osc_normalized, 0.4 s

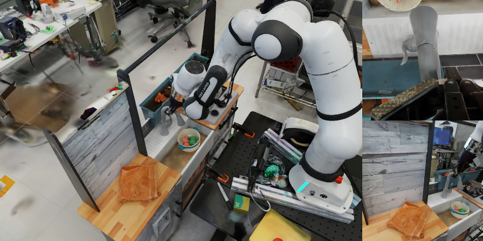R 632 13 315, 35 0 -94, 0 100 0, 2. Camera 88 700 1267, 38 -54 -75, -82 -57 0

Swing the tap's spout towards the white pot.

[-0.005, -0.060, 0.002, -0.003, -0.002, 0.005, 0.96]
